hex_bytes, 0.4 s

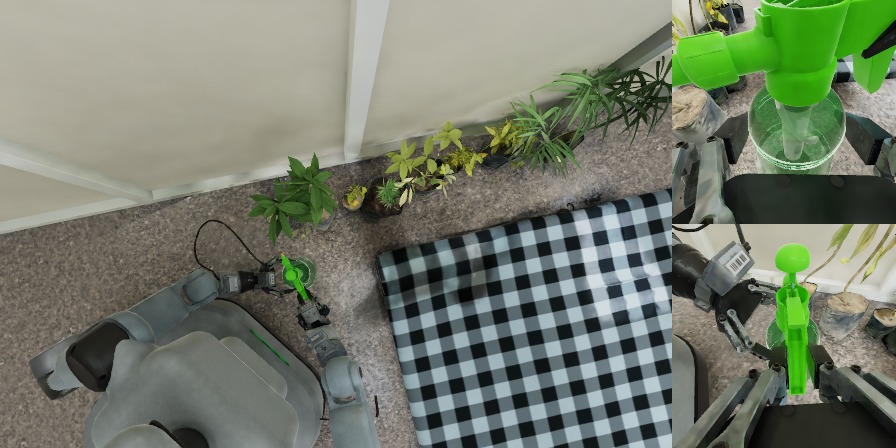R -110 1184 -91, -40 62 68, 86 -1 51, 18. L -128 1249 -49, 88 46 11, 12 1 -99, 82. Camera 1441, -1 100 9, 100 1 0

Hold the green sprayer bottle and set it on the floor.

73F80289B807805804FEE71A80F8787FF7FA7F6510
